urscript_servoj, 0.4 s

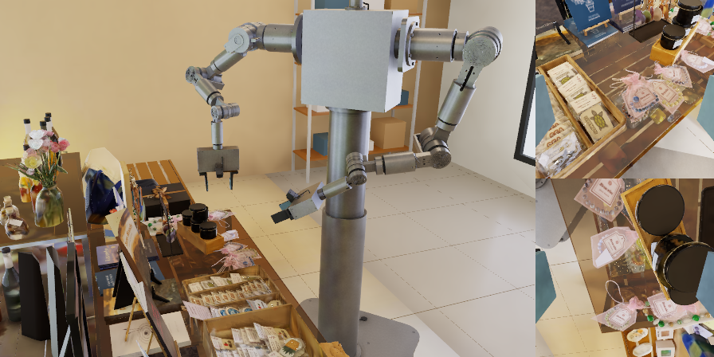R joints 85 -34 26 119 18 -65 -152, 117 -463 238, 0 0 -100, 64 -77 0, 82. L joints -82 -108 152 -69 -13 26 33, 254 -130 254, 17 -84 -52, -98 -20 0, 82. Torso joints 356. Base. Camera 1579 559 916, -82 -46 -34, -49 87 0
servoj([1.4904, -0.5894, 0.4459, 2.0697, 0.3191, -1.1332, -2.6529]) # right
rq_move(0) # right
servoj([-1.4273, -1.8771, 2.6543, -1.2006, -0.2215, 0.4458, 0.5780]) # left
rq_move(0) # left
set_torso([0.356])
set_base([0.000, 0.000, 0.0000])

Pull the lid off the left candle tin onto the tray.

set_base([0.019, 0.002, 0.0271])
